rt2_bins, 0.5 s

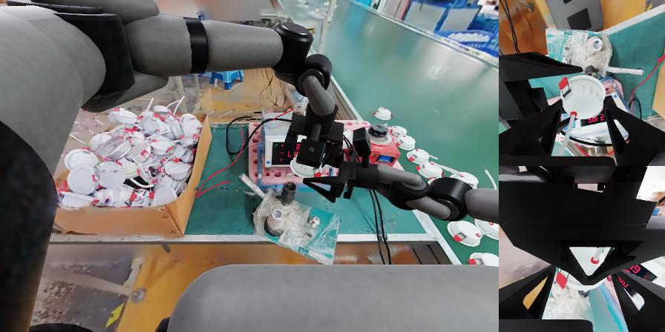R 399 -87 205, 35 93 -15, 94 -35 -1, 88. L 409 -77 226, -1 0 -100, 35 94 0, 67. Base. Camera 64 59 556, 70 0 -72, 0 -100 0

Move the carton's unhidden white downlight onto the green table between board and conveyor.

0 130 131 130 130 125 126 101 128 128 128 128 127 127 128 128 128 128
